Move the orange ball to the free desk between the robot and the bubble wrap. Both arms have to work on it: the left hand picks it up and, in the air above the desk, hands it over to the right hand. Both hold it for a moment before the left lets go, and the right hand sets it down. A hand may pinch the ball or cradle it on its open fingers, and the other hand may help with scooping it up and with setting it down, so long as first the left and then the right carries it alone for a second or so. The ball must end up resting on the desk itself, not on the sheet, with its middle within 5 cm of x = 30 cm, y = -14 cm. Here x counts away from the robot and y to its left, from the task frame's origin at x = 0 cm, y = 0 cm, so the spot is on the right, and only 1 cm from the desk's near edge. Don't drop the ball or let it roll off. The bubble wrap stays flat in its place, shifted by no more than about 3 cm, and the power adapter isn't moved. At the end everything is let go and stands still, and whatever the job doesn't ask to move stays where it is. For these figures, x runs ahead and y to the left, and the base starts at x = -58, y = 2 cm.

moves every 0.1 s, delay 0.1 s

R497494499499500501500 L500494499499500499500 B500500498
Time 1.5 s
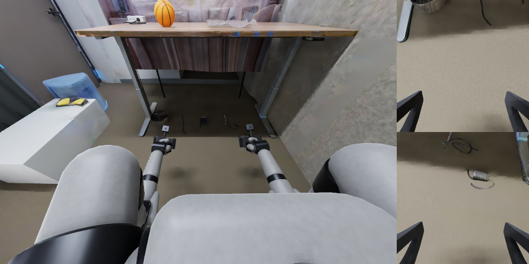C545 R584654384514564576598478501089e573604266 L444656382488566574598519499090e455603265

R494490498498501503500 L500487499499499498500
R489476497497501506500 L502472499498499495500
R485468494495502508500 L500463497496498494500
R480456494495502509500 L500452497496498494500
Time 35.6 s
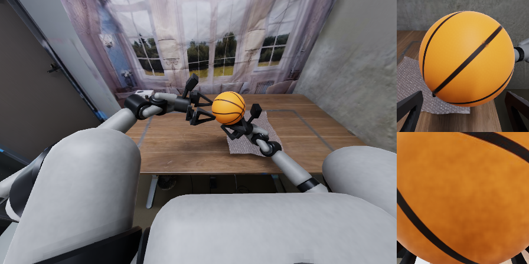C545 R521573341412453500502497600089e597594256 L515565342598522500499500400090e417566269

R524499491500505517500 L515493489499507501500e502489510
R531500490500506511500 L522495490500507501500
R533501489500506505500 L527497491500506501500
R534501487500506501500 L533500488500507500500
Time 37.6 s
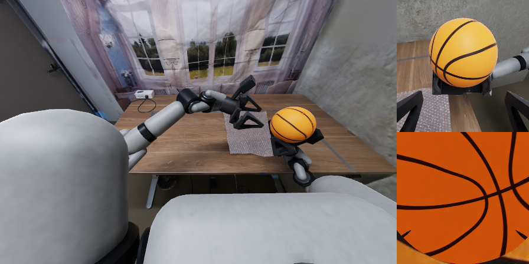C545 R565573327427434520529498596089e599594227 L555564330593523472472500404090e439569290

R508502498 L507501496500502501500
R505502499 L504501498
R501502499
L499502499
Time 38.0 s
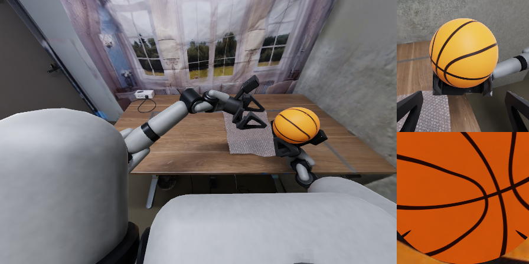C545 R567573327428434521530498595089e599594226 L557564330593522471470500405090e441569291

L499502499
hold
hold
hold
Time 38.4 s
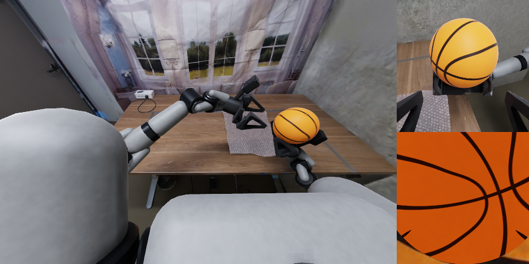C545 R567574326428434521530498596089e599594226 L557564330593523471470500405090e441569291

hold
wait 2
R502503500499501496500 L506504498500500501500
R503507500498501493500 L511508496500501502500
R504516499495501487500 L519514493500501503500
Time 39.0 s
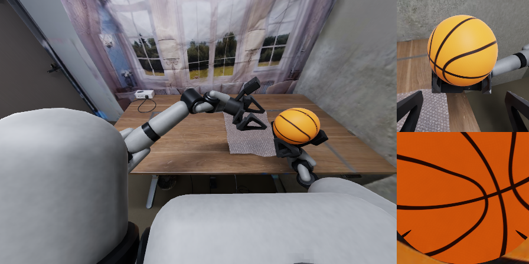C545 R568574326426437522530498595089e600593226 L558566329592525470469499405090e442569292

R504522498493501482500 L524517493501500503500
R506525498493501480500 L523519492502500503500
R506526498493501481500 L519519494502500503500
R508528498493501481500 L512520498503499503500
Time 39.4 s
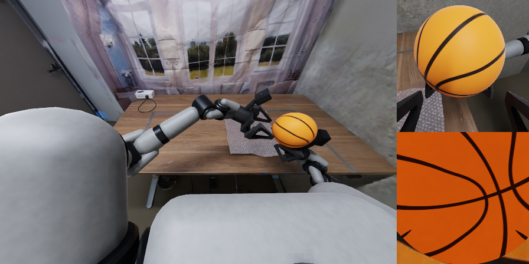C545 R571582325413457526530497595089e604589223 L566574325590530468467498405090e447571293

R509529497494501481500 L507521500503499502500
R511531498496502481500e500497496 L504524501505500501500
R512532498498502480500e498500497 L504529500507500501500
R514531498500503480500 L504531498508500501500
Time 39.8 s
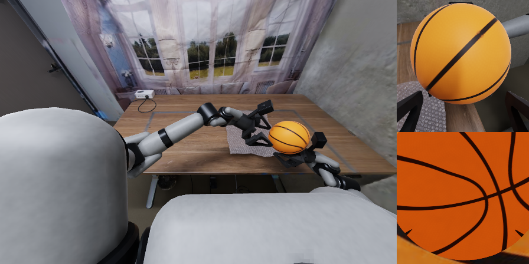C545 R575594324406484529531495595089e606585222 L569584325588536470467503406090e448572293

R515528497502502480500 L504530499508499500500
R513526497501502480500 L503528501508499500500
R513524499500503479500 L502528501507499501500
R512519499501503479500e494502493 L502524502507498501500
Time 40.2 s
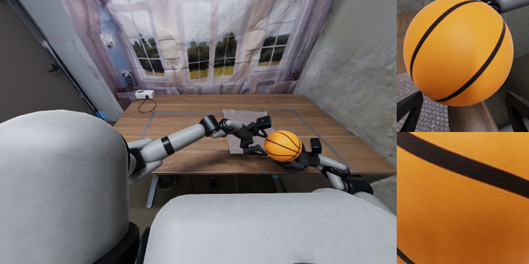C545 R580606323406511532530486594089e606585220 L570597324587541474466512407090e449575291

R511517498500504480500e490506491 L503522502508498501500
R510512498500505481500 L503521501508499500500
R509510497501504481500 L503520501507499500500
R508512497501505482500e486508489 L504519501506498500500
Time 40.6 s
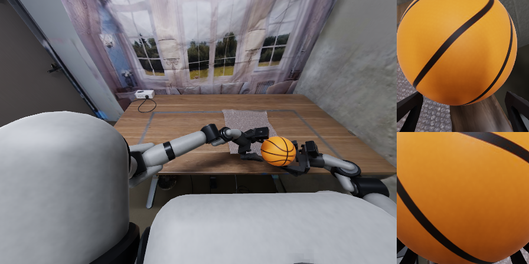C545 R586612322415537537530477593089e604585217 L570608325586547480467521408090e449577290

R506513497500505485500e481513490 L504517501506498500500
R503505499501503492500 L504509500504499499500
R502502501502501495500 L503507500
R500505502502501495500e489511501 L503506500502500498500
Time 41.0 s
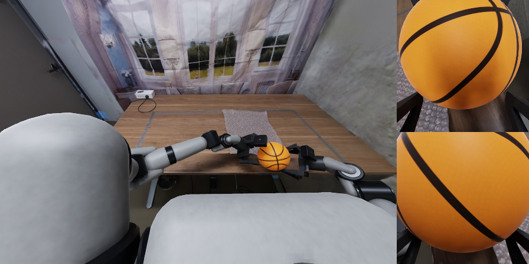C545 R589617321425551541531472591089e600588213 L570615325585549484468526409090e450579289

R499505501501501496500e486513502 L503507500
R497503502 L503505499
R498503503502500499500 L504503499
R498504503 L503504499501500497500
